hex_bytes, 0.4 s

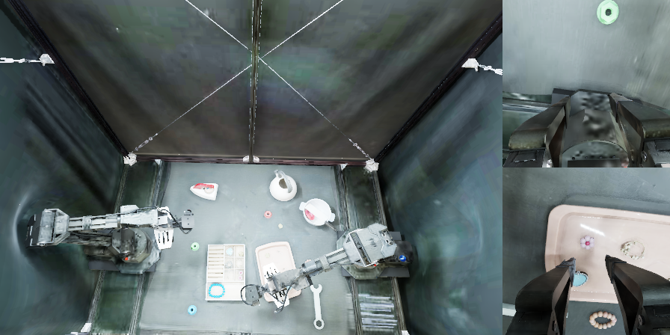R 119 1204 80, 1 100 1, -34 0 94, 29. L -300 1120 262, 0 100 0, 20 0 -98, 39. Camera 1251, 2 90 44, 100 -2 0

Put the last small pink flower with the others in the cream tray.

8167FF8C77FF8097FE8238008008008008008005A5
